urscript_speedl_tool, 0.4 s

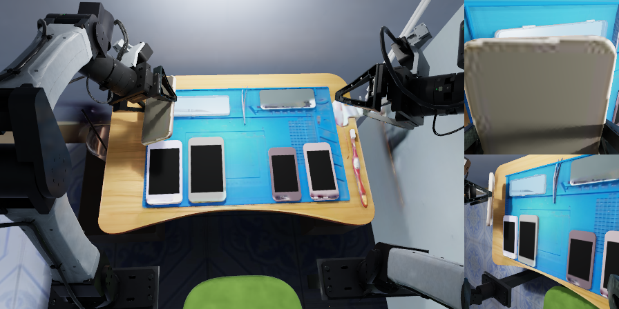R 228 483 292, -67 68 29, 73 67 11, 98. L -144 638 380, 53 85 3, 85 -53 1, 82. Camera 723, 3 93 37, 100 -3 0

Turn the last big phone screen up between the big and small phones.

speedl(in_tool([-0.023, -0.013, 0.062, 0.35, -0.09, 0.12]), a=5) # right
rq_move(0) # right
speedl(in_tool([-0.034, 0.084, 0.024, -0.43, -0.02, -0.02]), a=5) # left
rq_move(150) # left
